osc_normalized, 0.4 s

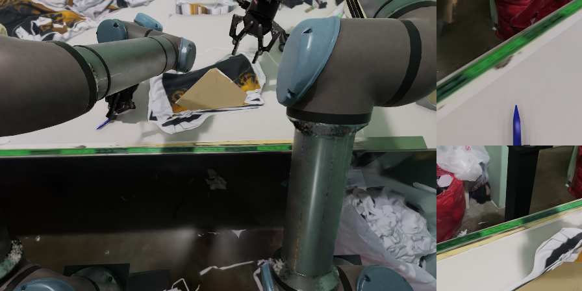R 618 -105 158, -62 37 -69, 48 87 4, 60. L 516 315 19, -48 52 -71, 73 68 0, 7. Camera 74 -3 733, 41 -2 -91, -4 -100 1

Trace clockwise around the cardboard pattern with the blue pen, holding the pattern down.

[0.000, 0.000, 0.000, 0.000, 0.000, 0.000, -0.38, -0.003, 0.002, -0.002, 0.000, 0.000, 0.000, 0.41]
